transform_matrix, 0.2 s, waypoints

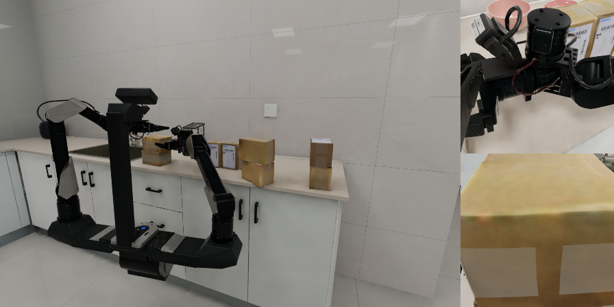R 483 141 133, 29 95 8, 96 -29 -2, 106. L 334 61 242, 77 -63 -9, -64 -77 2, 105. Camera -737 -523 371, 95 20 -22, 21 -98 0
right matrix: -0.010 0.957 0.291 0.483 -0.086 -0.291 0.953 0.141 0.996 -0.015 0.085 0.133; gripper: 0.106
left matrix: 0.078 -0.635 0.769 0.334 -0.041 -0.772 -0.634 0.061 0.996 0.018 -0.087 0.242; gripper: 0.105

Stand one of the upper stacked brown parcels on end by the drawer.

right matrix: -0.019 0.961 0.275 0.479 -0.091 -0.276 0.957 0.146 0.996 -0.007 0.093 0.134; gripper: 0.065
left matrix: 0.078 -0.636 0.768 0.334 -0.041 -0.772 -0.635 0.060 0.996 0.018 -0.087 0.242; gripper: 0.106
